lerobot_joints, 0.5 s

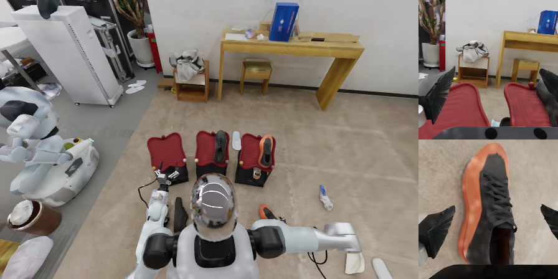R joints -72 10 -37 96 43 12 34, 214 -482 146, 62 -7 -78, 42 -81 41, 93. L joints 82 -64 -34 -124 -30 -4 0, 500 235 597, 96 -18 19, -20 -98 7, 94. Camera -128 24 1557, 64 -4 -77, -7 -100 0
{"right_j1.pos": -72.5, "right_j2.pos": 9.9, "right_j3.pos": -37.4, "right_j4.pos": 96.2, "right_j5.pos": 42.7, "right_j6.pos": 12.0, "right_j7.pos": 33.9, "right_grip.pos": 100, "left_j1.pos": 81.7, "left_j2.pos": -64.3, "left_j3.pos": -34.0, "left_j4.pos": -124.4, "left_j5.pos": -29.6, "left_j6.pos": -3.8, "left_j7.pos": -0.3, "left_grip.pos": 100}

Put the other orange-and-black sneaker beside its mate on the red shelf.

{"right_j1.pos": -75.2, "right_j2.pos": 8.0, "right_j3.pos": -38.6, "right_j4.pos": 71.5, "right_j5.pos": 67.4, "right_j6.pos": 40.0, "right_j7.pos": -14.7, "right_grip.pos": 100, "left_j1.pos": 81.7, "left_j2.pos": -64.3, "left_j3.pos": -34.0, "left_j4.pos": -124.4, "left_j5.pos": -29.6, "left_j6.pos": -3.8, "left_j7.pos": -0.3, "left_grip.pos": 100}
